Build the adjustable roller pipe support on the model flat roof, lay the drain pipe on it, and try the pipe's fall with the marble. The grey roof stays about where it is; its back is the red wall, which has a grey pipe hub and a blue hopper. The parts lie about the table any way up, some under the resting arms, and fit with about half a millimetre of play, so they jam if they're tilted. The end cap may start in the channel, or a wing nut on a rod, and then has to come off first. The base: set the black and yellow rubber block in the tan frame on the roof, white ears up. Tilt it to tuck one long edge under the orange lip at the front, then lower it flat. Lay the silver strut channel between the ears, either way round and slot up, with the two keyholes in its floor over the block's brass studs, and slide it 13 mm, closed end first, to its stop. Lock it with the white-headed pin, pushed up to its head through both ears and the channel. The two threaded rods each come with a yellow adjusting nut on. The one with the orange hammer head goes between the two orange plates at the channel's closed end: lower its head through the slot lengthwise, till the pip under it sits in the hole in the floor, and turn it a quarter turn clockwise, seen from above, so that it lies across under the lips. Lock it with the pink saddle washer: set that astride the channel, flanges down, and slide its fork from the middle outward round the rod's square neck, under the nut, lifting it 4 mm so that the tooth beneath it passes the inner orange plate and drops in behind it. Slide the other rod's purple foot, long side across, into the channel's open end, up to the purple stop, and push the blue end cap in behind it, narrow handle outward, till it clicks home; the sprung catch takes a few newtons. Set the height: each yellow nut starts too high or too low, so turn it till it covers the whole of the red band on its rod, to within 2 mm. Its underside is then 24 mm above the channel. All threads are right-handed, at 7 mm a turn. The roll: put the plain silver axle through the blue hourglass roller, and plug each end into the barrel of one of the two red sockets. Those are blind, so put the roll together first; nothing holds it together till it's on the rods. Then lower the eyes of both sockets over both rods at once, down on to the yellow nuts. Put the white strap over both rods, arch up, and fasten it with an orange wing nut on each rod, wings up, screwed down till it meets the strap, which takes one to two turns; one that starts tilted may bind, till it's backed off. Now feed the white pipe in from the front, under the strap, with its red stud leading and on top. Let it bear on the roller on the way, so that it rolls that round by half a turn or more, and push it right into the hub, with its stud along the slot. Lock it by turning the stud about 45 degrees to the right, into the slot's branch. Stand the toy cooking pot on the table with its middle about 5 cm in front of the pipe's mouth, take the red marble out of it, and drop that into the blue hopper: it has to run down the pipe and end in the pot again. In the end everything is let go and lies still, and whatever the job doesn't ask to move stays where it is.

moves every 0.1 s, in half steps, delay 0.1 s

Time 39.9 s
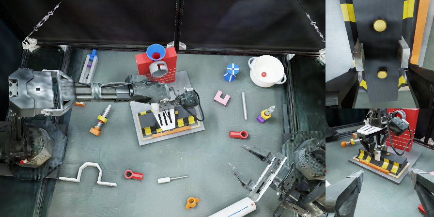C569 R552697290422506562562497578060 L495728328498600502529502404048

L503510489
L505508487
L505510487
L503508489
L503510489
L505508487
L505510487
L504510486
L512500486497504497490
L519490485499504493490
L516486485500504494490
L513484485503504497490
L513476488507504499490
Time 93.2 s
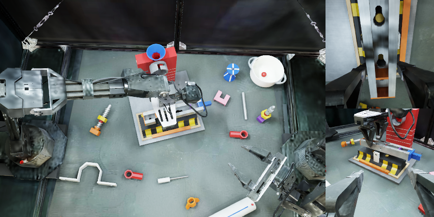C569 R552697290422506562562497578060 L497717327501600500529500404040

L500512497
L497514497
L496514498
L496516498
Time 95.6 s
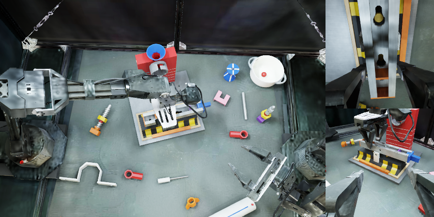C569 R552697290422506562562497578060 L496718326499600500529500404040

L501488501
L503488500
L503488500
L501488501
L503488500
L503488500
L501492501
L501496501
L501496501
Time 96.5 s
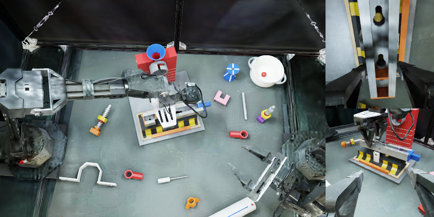C569 R552697290422506562562497578060 L496717326500600500529500404040

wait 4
L497502503501500501490
L496506504
L496510504
L496512504
L498510504
L500508500
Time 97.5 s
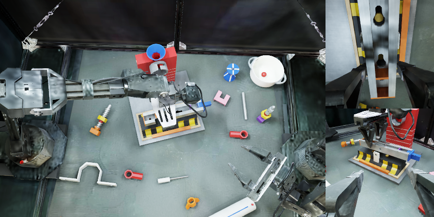C569 R552697290422506562562497578060 L497717327501600500529500404040

L500508497
L500508497
L500510497
L500510500
L500510500
L501508499
L503508500
L503508500
L501508499
L503508500
L500510500
L500510500
L501510499
L501510499
L500506500
hold
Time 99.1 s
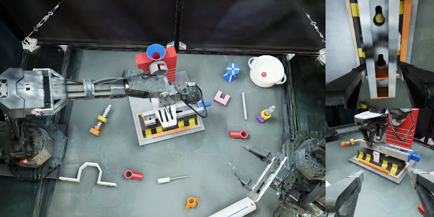C569 R552697290422506562562497578060 L497718327500600500529500404040

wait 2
L503496500
L503488500500500497490
L500490500
L497492500
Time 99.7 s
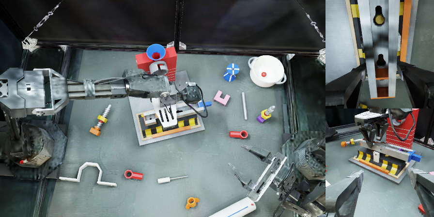C569 R552697290422506562562497578060 L497718327500600500529500404040

L497492500
L497492500
L496492501
L496492498
L497492500
L496494498
L496496498
hold
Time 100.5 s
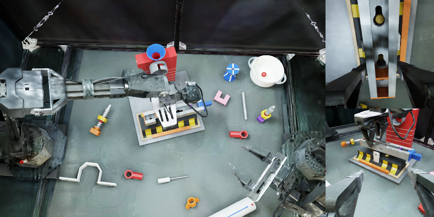C569 R552697290422506562562497578060 L497717327501600501529500404040

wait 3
L497506500500500503490
L493514501
L493514498498500504490
L496512501
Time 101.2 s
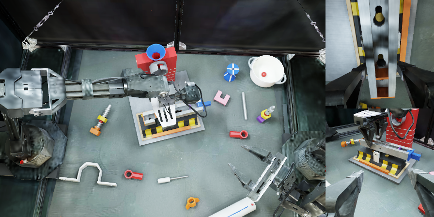C569 R552697290422506562562497578060 L496717327500600500529500404040

L499512501
L503510500
L506508500
L504510499
L506512497
L506512500
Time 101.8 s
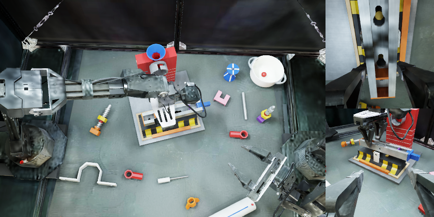C569 R552697290422506562562497578060 L496717327500600500529500404040

L504512502
L506512500
L507510502501500499490
L506510503
L503508503
L500510503
L499510501
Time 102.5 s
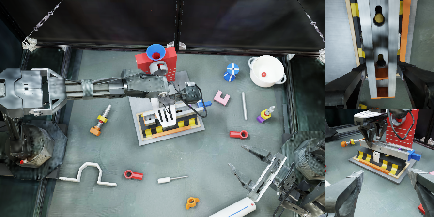C569 R552697290422506562562497578060 L497717327501600501529500404040

L500508500
L500508500
L500508500
L499506499
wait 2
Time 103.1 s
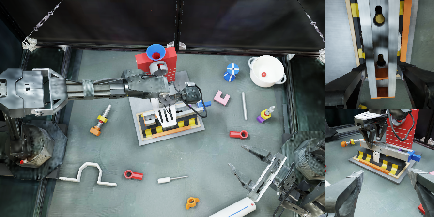C569 R552697290422506562562497578060 L497718327501600501529500404040

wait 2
L501494501
L501488501
L501488501
L503488503
L504490502
L504490502
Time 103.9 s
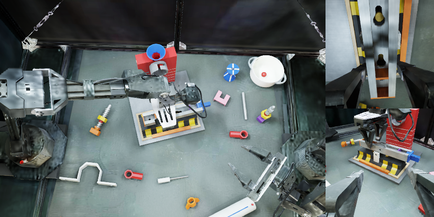C569 R552697290422506562562497578060 L496718327500600500529501404040

L504490502
L503490503
L504490502
L504490502
L504492502
L501494501
L500496500
hold
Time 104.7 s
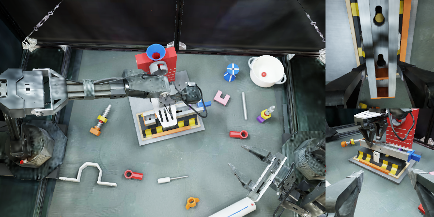C569 R552697290422506562562497578060 L497717327500600501529501404040

hold
L500496500
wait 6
L496506501
L493508501
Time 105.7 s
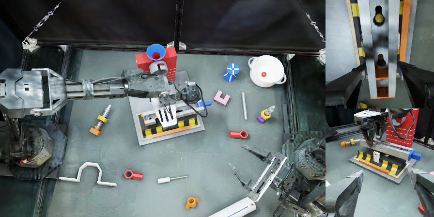C569 R552697290422506562562497578060 L497717327501600501529500404040

L494508500500500503490
L496508501
L501506501
L504504502
L504506499
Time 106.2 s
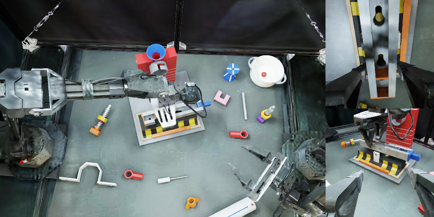C569 R552697290422506562562497578060 L496717327500600501529501404040

L503508497
L501510499
L500510500
L501510501499500501490
L503508500
L504508502
L503508500
L503508500
L503508500
L503508500
L503510500
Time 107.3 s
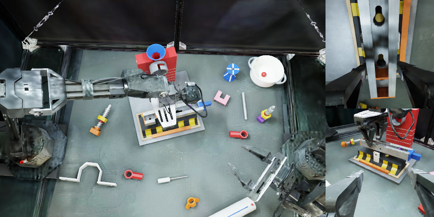C569 R552697290422506562562497578060 L497717327501600501529500404040

L500508500
hold
hold
hold
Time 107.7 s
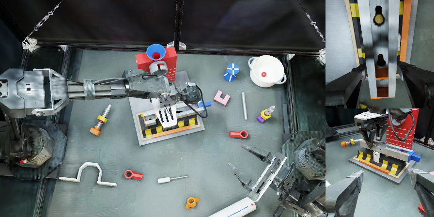C569 R552697290422506562562497578060 L497718327500600501529501404040

hold
hold
L501496499501500499490
L503488503
L500490500
L499490501
L500490500
L499492501
L499490501
L499490501
L500492500
L499492499
L500492500
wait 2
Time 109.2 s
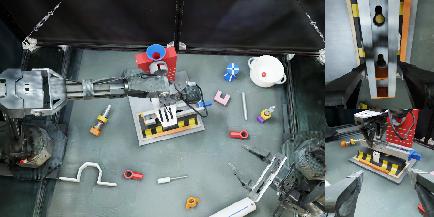C569 R552697290422506562562497578060 L497717327501600501529501404040

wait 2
L496504498499500501490
L492508500
L493512498
L496514498500502503490
L501508499
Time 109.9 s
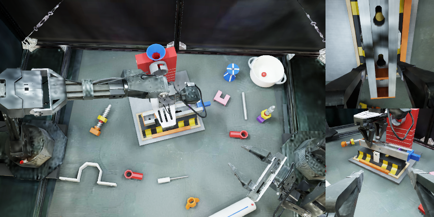C569 R552697290422506562562497578060 L496718327500600501529501404040

L506504497500502500490
L504506499
L504508499
L503508497
L503508500
L503508500
L504506502
L504504502
L504504499
L503506500
L504504502
L503506500
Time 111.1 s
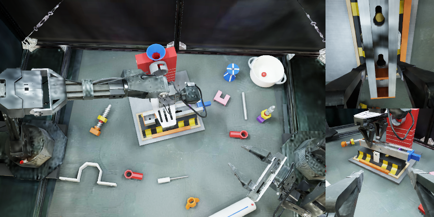C569 R552697290422506562562497578060 L496717327501600501529501404040

L500506500
L500506500
hold
hold
